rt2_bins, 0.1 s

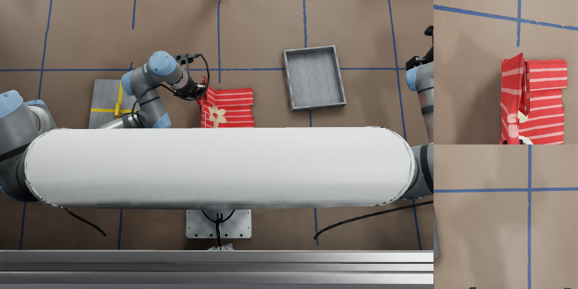R 456 -765 250, -6 2 -100, -2 -100 -2, 89. L 393 79 200, 0 -32 -95, 3 -95 32, 12. Camera -155 -6 1602, 25 1 -97, -1 -100 -1

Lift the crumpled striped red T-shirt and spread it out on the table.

0 128 128 128 128 128 128 0 128 131 125 127 128 128 255
